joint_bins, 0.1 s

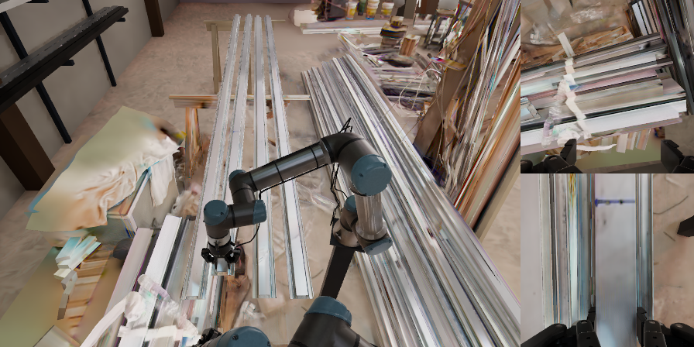R joints 120 -70 89 -109 -90 -76, 464 43 934, 0 0 -100, -96 -28 0, 42. L joints 72 -127 112 -103 -82 -15, 369 434 1175, 48 -1 -88, 2 100 -1, 88. Camera 167 571 1920, 21 -72 -67, -96 -29 1

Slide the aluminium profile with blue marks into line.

129 128 128 128 128 129 4 128 128 128 128 128 128 255
